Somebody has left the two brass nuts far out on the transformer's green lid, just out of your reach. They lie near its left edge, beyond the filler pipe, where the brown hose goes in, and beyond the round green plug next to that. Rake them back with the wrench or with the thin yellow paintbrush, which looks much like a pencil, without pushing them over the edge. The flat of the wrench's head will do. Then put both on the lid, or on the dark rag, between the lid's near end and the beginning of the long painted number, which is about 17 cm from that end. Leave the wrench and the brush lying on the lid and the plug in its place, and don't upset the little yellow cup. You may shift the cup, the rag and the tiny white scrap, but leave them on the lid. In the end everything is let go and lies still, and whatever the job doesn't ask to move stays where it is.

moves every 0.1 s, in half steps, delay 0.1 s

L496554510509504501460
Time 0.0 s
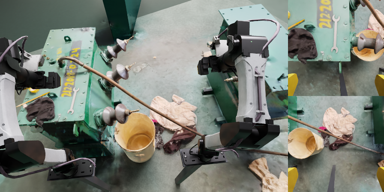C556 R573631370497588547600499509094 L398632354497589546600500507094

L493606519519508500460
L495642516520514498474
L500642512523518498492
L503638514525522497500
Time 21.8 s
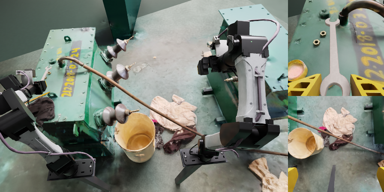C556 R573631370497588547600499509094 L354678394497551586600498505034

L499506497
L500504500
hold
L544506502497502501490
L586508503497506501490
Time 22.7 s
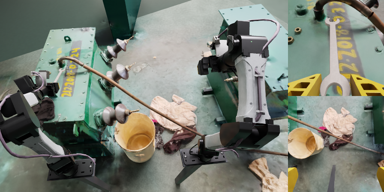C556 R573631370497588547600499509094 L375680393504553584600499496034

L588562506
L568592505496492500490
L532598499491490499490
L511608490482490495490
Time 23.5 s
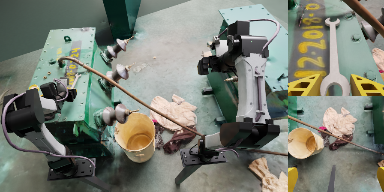C556 R573631370497588547600499509094 L391695395505552585600501493034

L501570487483494496490
L502572485483492496490
L504570483483494496490
L505566482482494495490
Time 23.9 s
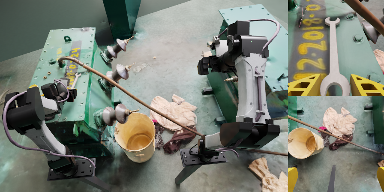C556 R573631370497588547600499509094 L390697395505551586600502493034

L506564480480494494515
L506564480482494495515
L505558482483494496510
L503546488485494498500
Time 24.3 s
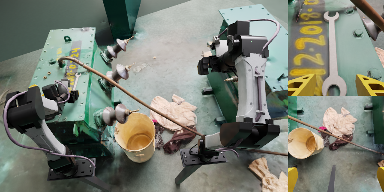C556 R573631370497588547600499509094 L391701394505555584600500494047

L503532492489494498500
L502516497496496500500
L501508498
hold
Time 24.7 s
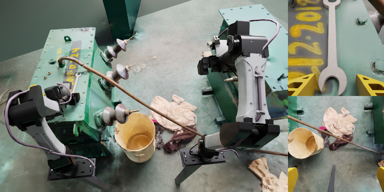C556 R573631370497588547600499509094 L391705393503558581600500496047

hold
hold
hold
hold
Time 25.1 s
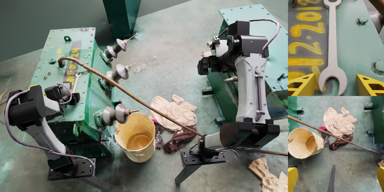C556 R573631370497588547600499509094 L391705393503558581600500496047

L501480498
L501458498
L478416505496496500500
L453376518494492501500
L401366544496484507491
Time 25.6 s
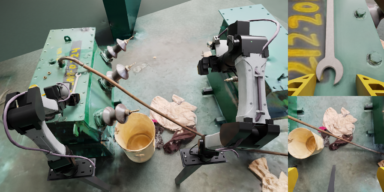C556 R573631370497588547600499509094 L392704389505567574600495497047

L354368561498476511491
L332400574494474513495
L336440578489478510500
L347474588486482508500
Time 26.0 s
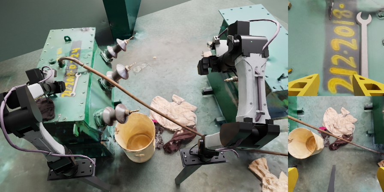C556 R573631370497588547600499509094 L369689400496575566599495512039

L352482591488484507500
L354480599490486508500
L354478599493486507500
L384492582499490509500
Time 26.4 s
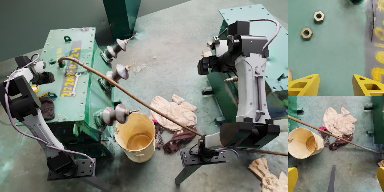C556 R573631370497588547600499509094 L349692415492583555598496521039

L416506565504492509500
L446510544503496507500
L458506537504498505500
L466498528504498505500
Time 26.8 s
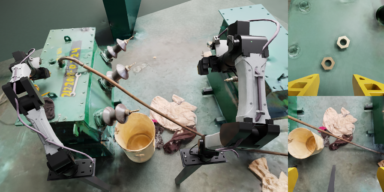C556 R573631370497588547600499509094 L340698424489584553597498524039

L468492525504498505500
L475484517504498505500
L479480510507498504500
L482476505505498503500
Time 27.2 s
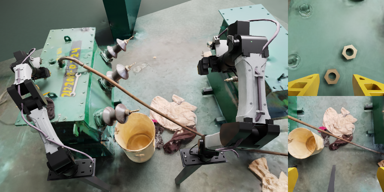C556 R573631370497588547600499509094 L338700426488584552597498524039

L483476504505498503500
L483476504507498504500
L485478502505498503500
L487480501
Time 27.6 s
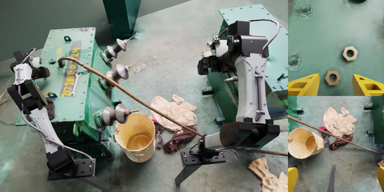C556 R573631370497588547600499509094 L337700427488584553597499524039

L488482500
L488488500
L492496497
L495498497
